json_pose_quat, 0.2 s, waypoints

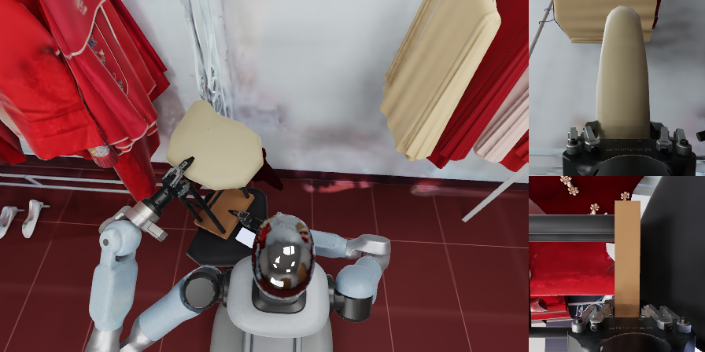R 401 217 506, 45 85 -28, -13 -25 -96, 27. L 334 265 1034, 82 -57 7, 6 -4 -100, 65. Camera -156 29 1817, 50 3 -86, 6 -100 0
{"right": {"position": [0.401, 0.217, 0.506], "rotation": [0.582, -0.778, 0.189, -0.145], "gripper": 0.027}, "left": {"position": [0.334, 0.265, 1.034], "rotation": [0.337, -0.314, 0.606, -0.649], "gripper": 0.065}}

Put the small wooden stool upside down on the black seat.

{"right": {"position": [0.401, 0.220, 0.509], "rotation": [0.534, -0.813, 0.194, -0.129], "gripper": 0.053}, "left": {"rotation": [0.338, -0.314, 0.605, -0.649], "gripper": 0.024}}
